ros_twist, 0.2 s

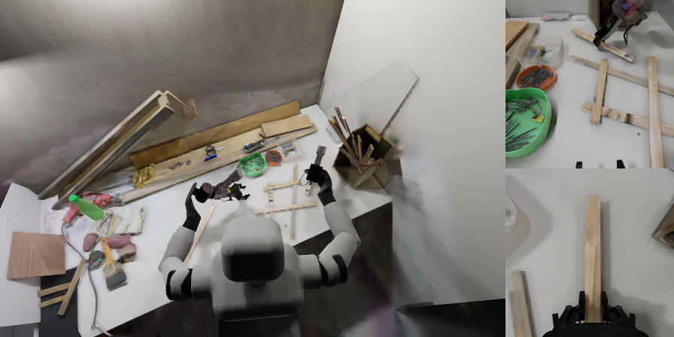R 570 -374 29, 47 -23 -85, -44 -90 0, 18. L 465 15 88, 26 -72 -64, -94 -34 0, 45. Camera -118 2 1311, 51 -3 -86, -9 -100 -2

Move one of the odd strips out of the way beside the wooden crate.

right_twist: {linear: {x: 0.001, y: -0.001, z: -0.015}, angular: {x: 0.00, y: 0.00, z: 0.00}}
right_gripper: {position: 0.005}
left_twist: {linear: {x: 0.013, y: -0.050, z: -0.010}, angular: {x: 0.05, y: 0.01, z: -0.11}}
left_gripper: {position: 0.044}
